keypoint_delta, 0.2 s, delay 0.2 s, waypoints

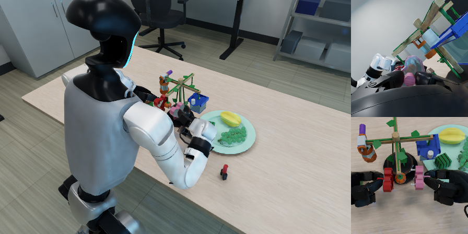R 17 560 622, -59 -21 78, 49 67 55, 13, tips -32 76 131, -33 95 124, -59 42 53. L -73 560 695, 84 -19 -51, 47 72 51, 13, tips 23 74 117, 24 95 119, 54 44 49. Camera 694, 0 68 73, 100 0 0

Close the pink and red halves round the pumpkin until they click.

R495494514501513503487495489t500500500i500500500 L501498507496490496508510508t500500500i500501500
